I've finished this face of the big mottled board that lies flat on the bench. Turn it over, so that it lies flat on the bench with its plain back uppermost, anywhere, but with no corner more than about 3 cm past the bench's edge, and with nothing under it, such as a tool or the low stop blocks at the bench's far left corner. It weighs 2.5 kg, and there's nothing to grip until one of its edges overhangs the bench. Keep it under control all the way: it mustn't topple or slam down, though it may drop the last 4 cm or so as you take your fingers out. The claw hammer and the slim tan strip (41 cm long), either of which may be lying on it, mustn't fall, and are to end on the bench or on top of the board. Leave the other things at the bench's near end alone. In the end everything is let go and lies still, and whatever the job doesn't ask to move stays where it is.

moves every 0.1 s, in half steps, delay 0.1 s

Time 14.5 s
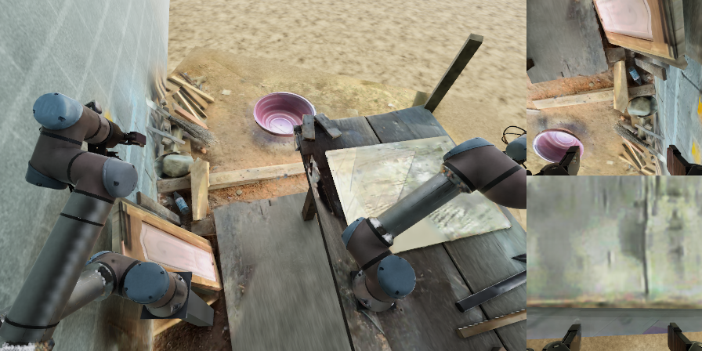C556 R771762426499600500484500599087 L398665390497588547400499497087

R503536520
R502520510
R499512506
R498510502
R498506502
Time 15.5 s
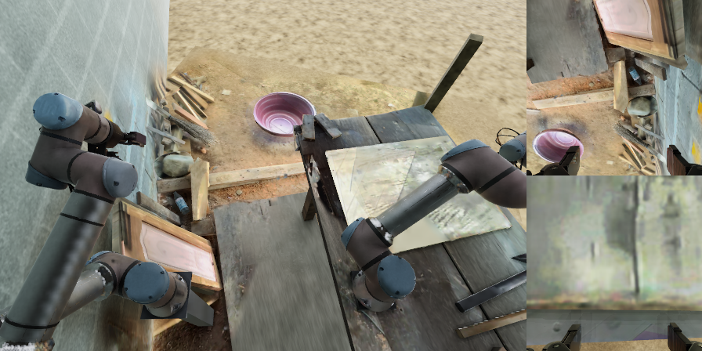C556 R772766429499600500484500599087 L398665390497588547400499497087

hold
R500500500
R500502500
R500504500
R500506500
R502508500
R500510500
R500512500500502500500
R500510500
R500510500
R500510500
R500510500
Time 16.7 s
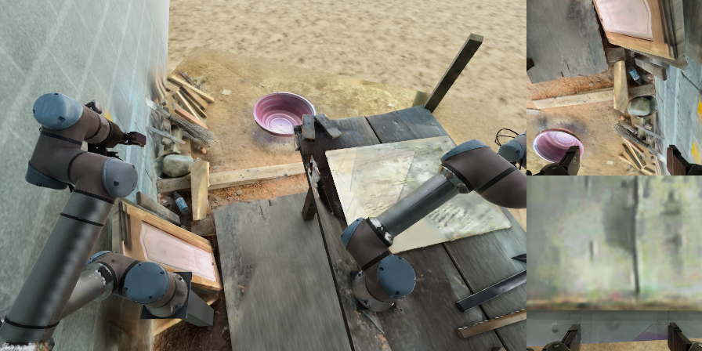C556 R772767429500600500485500599087 L398665390497588547400499497087

R500512500
R500512500
R500512500
R500512500
R500510500
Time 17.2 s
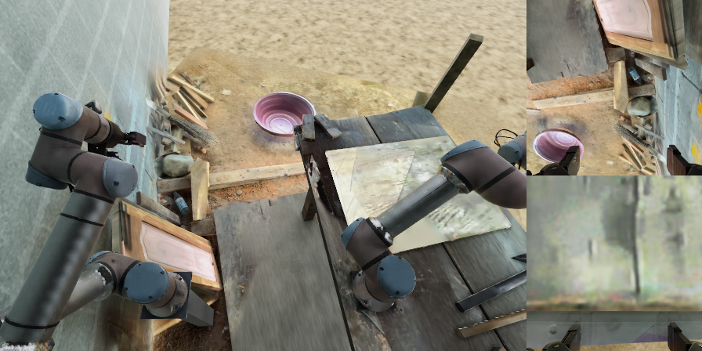C556 R772769429500600500485500599087 L398665390497588547400499497087

R500510500
R500510500
R500510500
R500510498
R500510498
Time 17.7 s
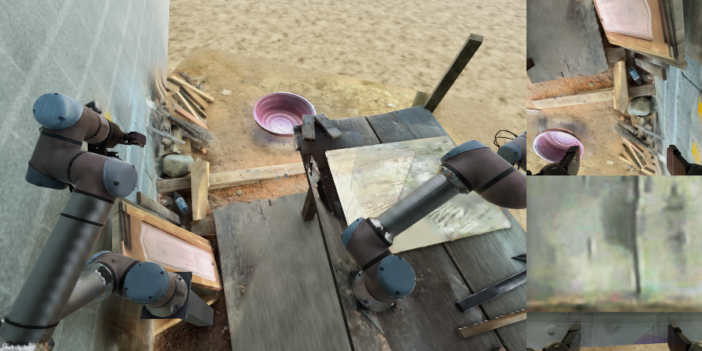C556 R772770429500600500485500599087 L398665390497588547400499497087

R500510498
R502512500
R502510500
R502510500
R502510500
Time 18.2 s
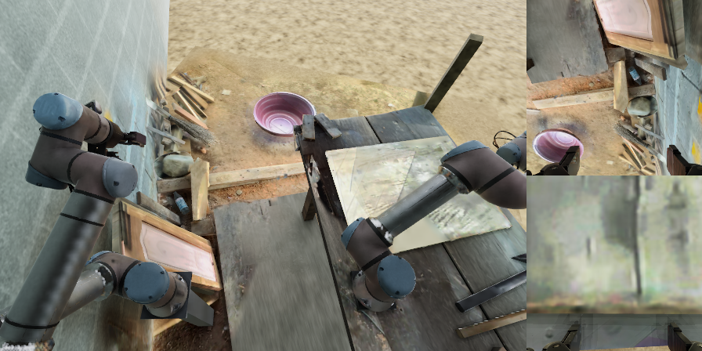C556 R772771429499600500485500599087 L398665390497588547400499497087

R502508500500502498500
R502508500
R502510500
R500510498
R500510500
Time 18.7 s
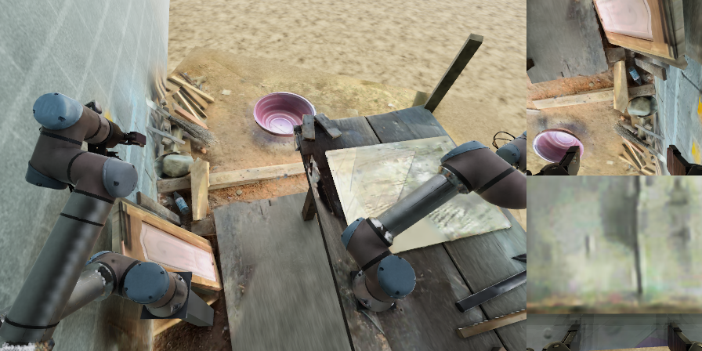C556 R772772429500600500486500599087 L398665390497588547400499497087

R500510500
R500510500
R498510500
R498508500
R498508500
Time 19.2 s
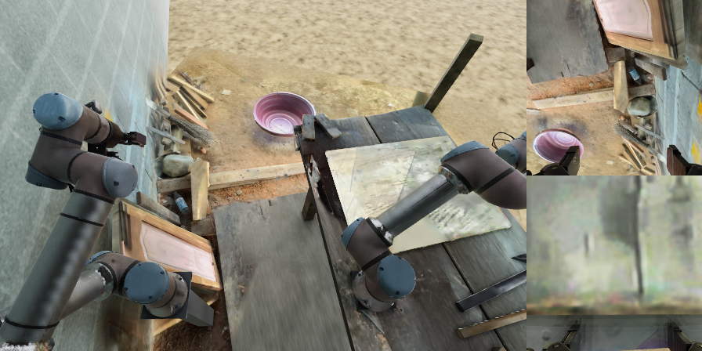C556 R772773429500600500486500599087 L398665390497588547400499497087

R498510500
R498510500
R498512500
R498512500
R498512500
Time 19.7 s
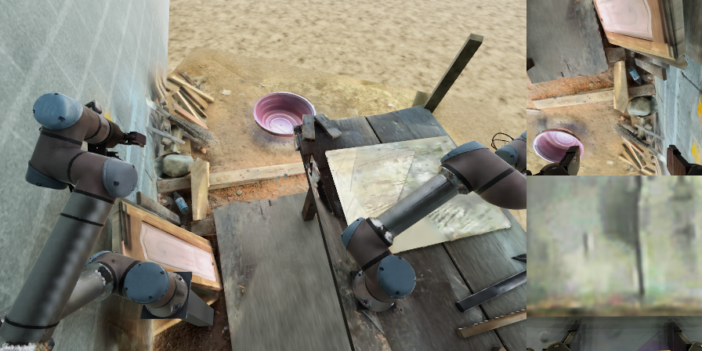C556 R772774429500600500486500599087 L398665390497588547400499497087

R498510500
R498510500
R498512500
R500500500
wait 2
R498496500
hold
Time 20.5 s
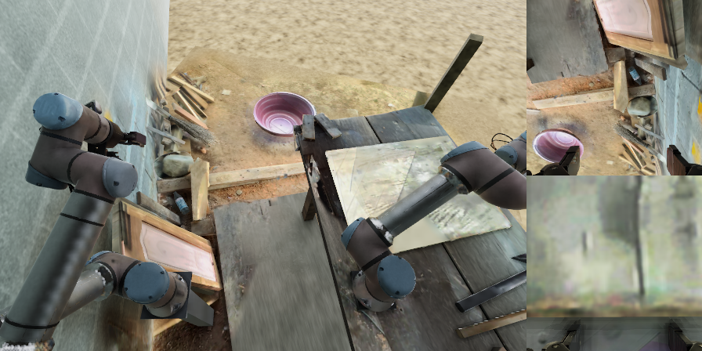C556 R772775429500600500486500599088 L398665390497588547400499497087

hold
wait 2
R490494500
R477488497502498500500
R473488496
R468488491
